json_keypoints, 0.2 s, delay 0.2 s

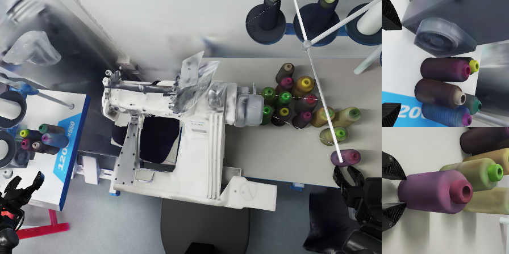R 338 -602 25, 70 4 -71, 6 -100 0, 36. L 267 715 72, 78 18 -60, 23 -97 0, 105. Camera 296 -195 1051, 19 18 -97, 5 -98 -17
{"right": {"points": [253.8, -607.0, 109.9, 336.7, -574.0, 25.0, 340.0, -629.4, 24.8]}, "left": {"points": [173.3, 692.8, 144.0, 281.6, 654.3, 72.7, 252.6, 775.7, 72.3]}}

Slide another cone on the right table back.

{"right": {"points": [305.7, -586.8, 111.1, 389.0, -553.9, 26.6, 392.3, -608.6, 26.4]}, "left": {"points": [173.5, 692.8, 144.1, 281.9, 654.1, 72.8, 252.7, 775.9, 72.5]}}
